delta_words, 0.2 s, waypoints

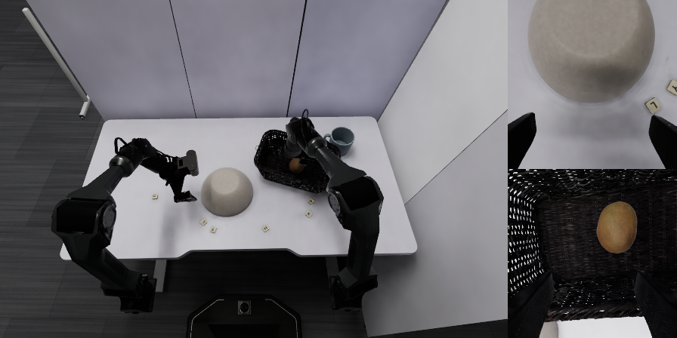R 129 813 558, 2 97 25, 91 9 -39, 71. L -207 839 461, 41 91 9, 20 1 -98, 100. Camera 946, 0 85 53, 100 0 0

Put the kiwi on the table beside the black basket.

R right 33 down 5 away 23 tipnear 1 cw 18 tipright 2 close 1 L right 0 tipaway 0
